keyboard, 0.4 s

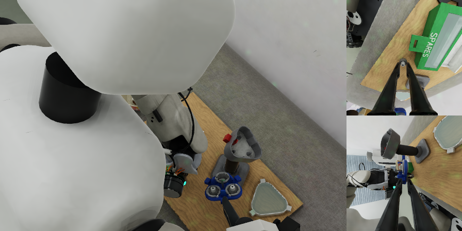R 98 706 284, -19 31 93, 18 94 -28, 7. L 22 777 370, 0 100 1, 22 -1 98, 9. Camera 819, 0 83 56, 100 0 0

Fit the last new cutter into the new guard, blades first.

R> x7 L> r13 x9
